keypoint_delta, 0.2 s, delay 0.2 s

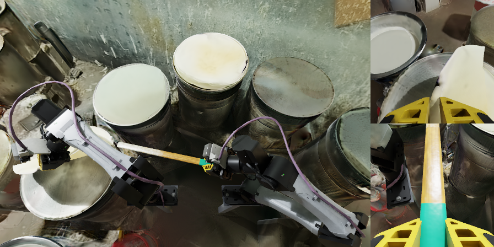R 61 681 198, -78 59 20, 24 0 97, 18. L -453 602 174, -68 57 -46, -56 0 83, 9. Camera 1694, -2 89 46, 100 2 0

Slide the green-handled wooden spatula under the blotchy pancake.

R500500500504500518496500482 L500500500505500493495500508
